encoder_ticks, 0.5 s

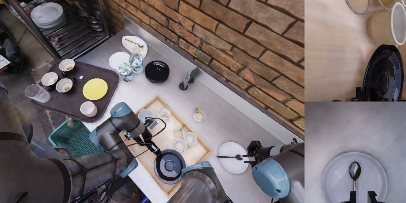R joints 29 -122 144 -112 -90 -158, 232 -405 111, 0 0 -100, -99 -12 0, 19. L joints 46 -74 149 -173 -137 -191, 204 -26 29, -45 -59 -67, -40 -54 74, 15. Camera 165 3 766, 39 5 -92, 13 -99 0
2377,655,3687,778,1027,250,19,2571,1209,3739,83,485,-121,15

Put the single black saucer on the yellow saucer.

2353,639,3652,831,1026,228,20,2571,1209,3739,83,485,-121,16
